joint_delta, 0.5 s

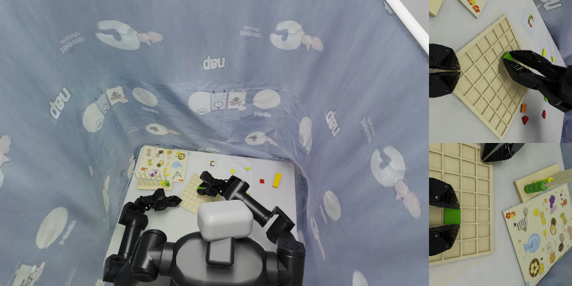R joints -37 -11 59 -86 -18 51 20, 450 134 23, 25 60 -76, 92 -39 0, 24. L joints 14 29 6 -94 -4 4 -65, 367 239 15, 34 -72 -61, -91 -42 -1, 0. Camera -95 15 1438, 52 3 -85, 8 -100 1

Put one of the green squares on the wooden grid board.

R484494524512464486476514 L501499499503498505502500
